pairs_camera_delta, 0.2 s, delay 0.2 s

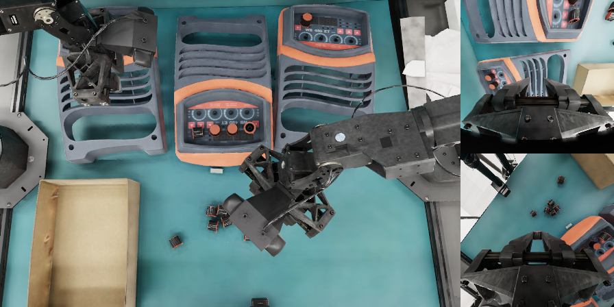R 67 91 545, -22 47 85, -71 -68 19, 18. L -208 -136 573, 9 21 97, 0 98 -21, 30. Camera 675, 1 -20 -98

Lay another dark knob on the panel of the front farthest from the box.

R: position x=+16 y=-54 z=-2 rotation rx=+0.5 ry=+3.2 rz=+12.2 grip=-14 | L: position x=+20 y=+62 z=-10 rotation rx=+0.2 ry=+3.0 rz=+12.2 grip=+1
